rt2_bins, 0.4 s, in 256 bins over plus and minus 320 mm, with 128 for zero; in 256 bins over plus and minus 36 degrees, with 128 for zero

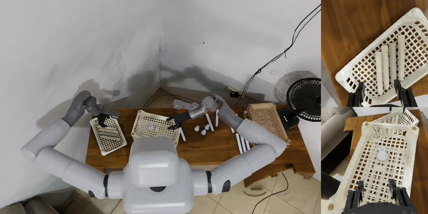R 331 -71 244, -14 81 -58, 99 7 -14, 48. L 408 314 121, -3 -17 -98, -98 19 0, 55. Camera -84 2 1246, 46 -3 -89, -3 -100 1

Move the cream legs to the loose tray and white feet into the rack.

0 124 106 140 149 125 138 84 128 128 128 128 128 128 59
